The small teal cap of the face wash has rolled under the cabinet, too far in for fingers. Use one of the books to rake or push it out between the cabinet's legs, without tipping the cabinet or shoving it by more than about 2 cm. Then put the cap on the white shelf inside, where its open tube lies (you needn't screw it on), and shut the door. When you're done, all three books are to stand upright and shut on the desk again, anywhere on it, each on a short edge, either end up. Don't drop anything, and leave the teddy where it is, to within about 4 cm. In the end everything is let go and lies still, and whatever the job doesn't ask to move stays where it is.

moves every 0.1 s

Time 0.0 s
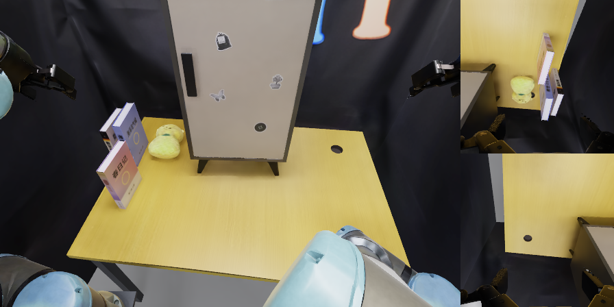C547 R609586374501587550400502500087 L398587375499587550400500499087

L498513505500501500469
L497525511499502500469
L494547520499504500470
L493560526498504500483
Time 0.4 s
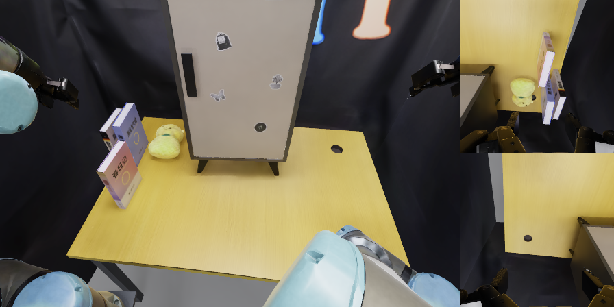C547 R609586374501587550400502500087 L396598380501587549400500502057

L491570529498505500500
L492569529498505500500
L492568528498505500500
L492568528498505500500
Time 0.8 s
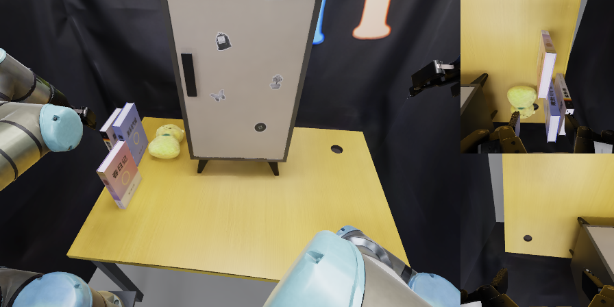C547 R609586374501587550400502500087 L393624391504588547400500509056

L491569528498505500500
L491569529498506500500
L492567528498505500500
L492564527498505500500
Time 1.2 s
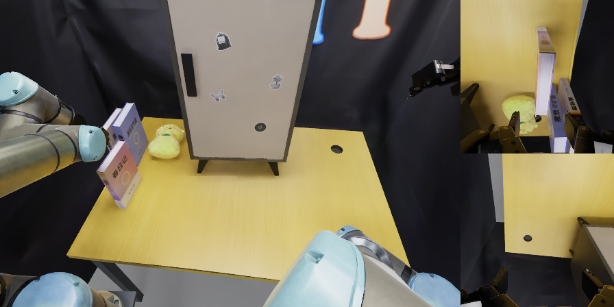C547 R609586374501587550400502500087 L390649401507589544401500515056

L494548519499503500500
L496534513499503500500
L499515506
L499507503
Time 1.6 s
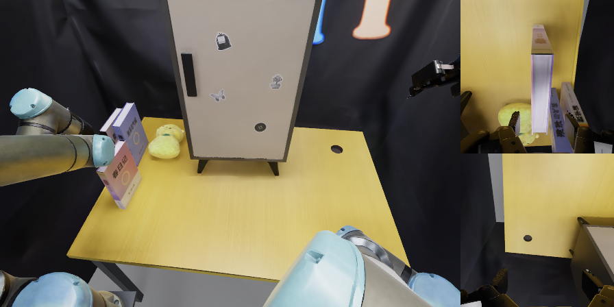C547 R609586374501587550400502500087 L388660405508590543402500518056

hold
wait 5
L501506504
L501513507
L502525509
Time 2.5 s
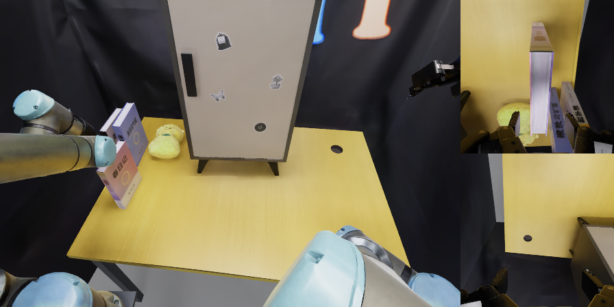C547 R609586374501587550400502500087 L388663407508590543402500518056

L502531509
L502535505
L501532502
L501524499
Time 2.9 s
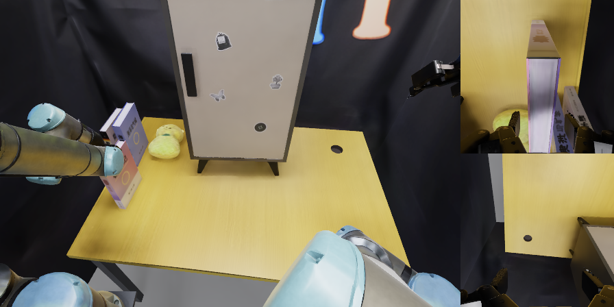C547 R609586374501587550400502500087 L389674409508590543402500518056

L501517499
L500508499
L500505499
L500502499500500500460
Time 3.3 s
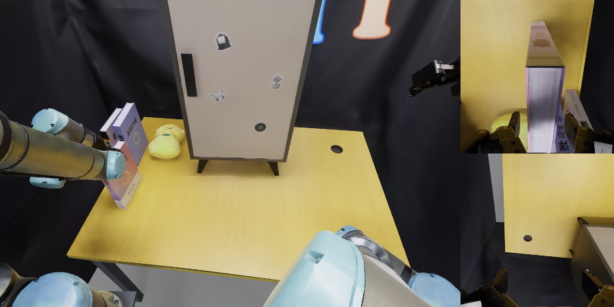C547 R609586374501587550400502500087 L389678409508590543402500519056

L500502499500500500460
L500501499500500500460
L500501499499500500460
L500500499499500500470
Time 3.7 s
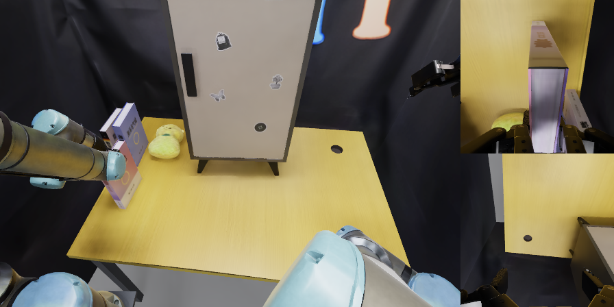C547 R609586374501587550400502500087 L389678409508590543402500519030

L500500499500500500470
L500500500500500500470
hold
hold
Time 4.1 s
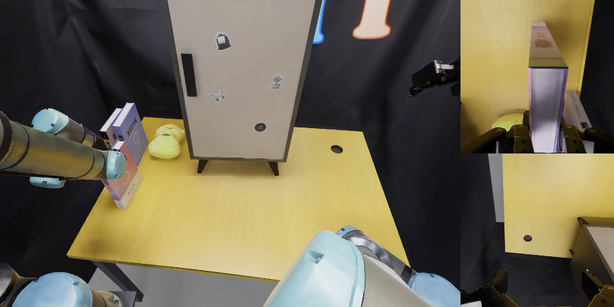C547 R609586374501587550400502500087 L389678409508590543402500519030

hold
hold
L501491500
L501481499
L517476496502490498490
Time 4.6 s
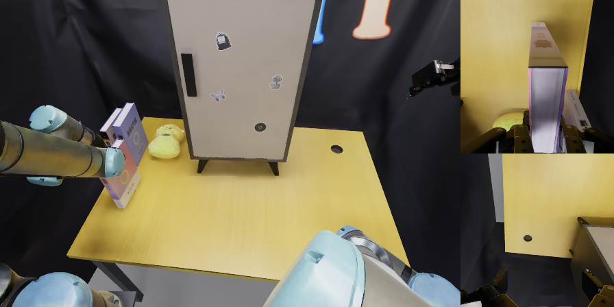C547 R609586374501587550400502500087 L389674408508590542401501517030

L532478491503481496490
L546486487503474495490
L545490487503474495490
L547494486503473494490
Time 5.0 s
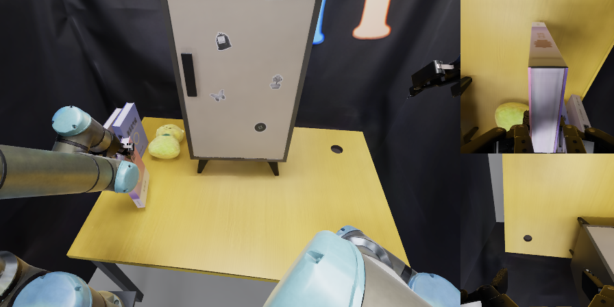C547 R609586374501587550400502500087 L404670404499589546401506486030

L547493486503473494490
L547493486503473494490
L547494486503473495490
L547495485504473494490
